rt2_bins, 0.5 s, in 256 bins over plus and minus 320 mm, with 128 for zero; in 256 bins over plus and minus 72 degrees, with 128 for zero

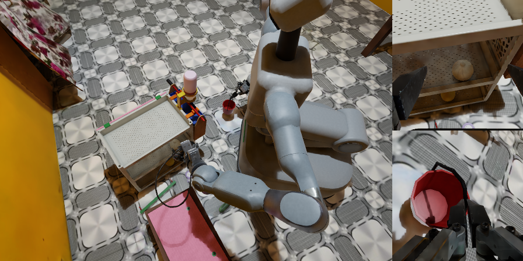R 143 -254 190, 62 35 -70, 78 -39 49, 4. L 365 250 398, 50 -67 -56, -80 -60 0, 87. Camera 208 707 1366, 9 -49 -87, -98 -18 0

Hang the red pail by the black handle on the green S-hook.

0 164 176 117 140 122 177 255 128 128 128 128 128 128 34
